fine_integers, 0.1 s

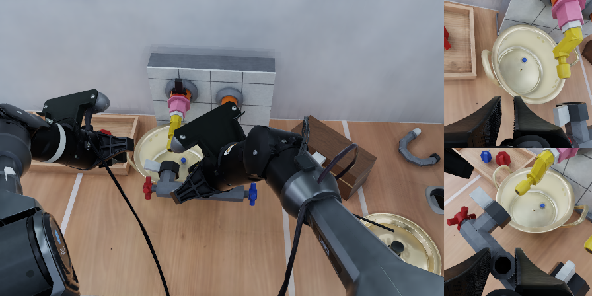R 251 22 165, 38 49 -78, 70 -71 -10, 26. L 298 177 148, 49 -37 -79, -9 -92 38, 15. Camera -133 -41 702, 64 4 -77, 6 -100 0
25069,2177,16475,-25023,-9833,-8030,2564,29789,17681,14804,26460,213,7132,1495

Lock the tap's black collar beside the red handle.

27283,2467,16602,-25185,-9597,-8186,0,31308,15931,15066,23434,2522,6831,0
